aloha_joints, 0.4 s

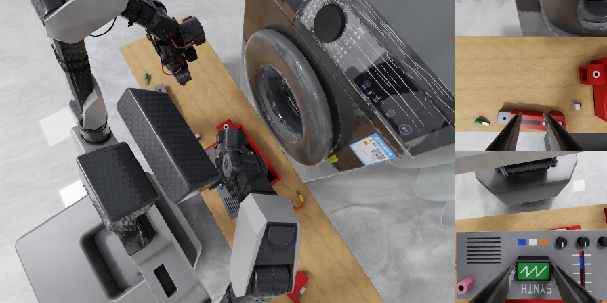R joints 57 116 -85 45 -18 -117, 236 -44 481, 0 2 -100, 15 99 2, 43. L joints -2 91 -59 34 0 2, 284 323 494, 0 0 -100, -5 -100 0, 24. Camera 186 -105 1167, 13 19 -97, 83 -56 0
[-0.040, 1.596, -1.022, 0.591, 0.000, 0.031, 0.27, 1.002, 2.026, -1.491, 0.793, -0.309, -2.044, 0.49]

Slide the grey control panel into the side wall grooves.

[-0.040, 1.596, -1.022, 0.591, 0.000, 0.031, 0.27, 1.038, 2.097, -1.439, 0.686, -0.323, -2.139, 0.30]
